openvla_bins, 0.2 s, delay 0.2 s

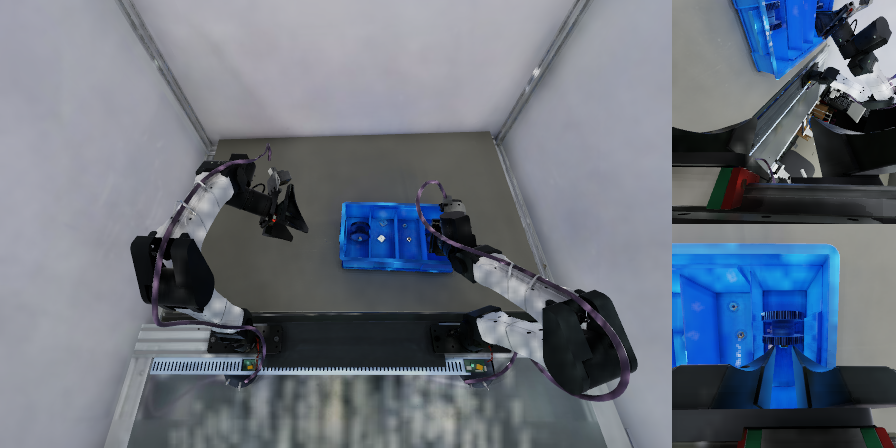R 311 52 877, 8 -28 96, 100 3 -7, 25. L -104 17 746, 83 33 45, 55 -28 -79, 83. Camera 855, -4 -48 -87

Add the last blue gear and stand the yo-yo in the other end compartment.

128 117 100 128 128 128 79 128 128 128 128 128 128 254
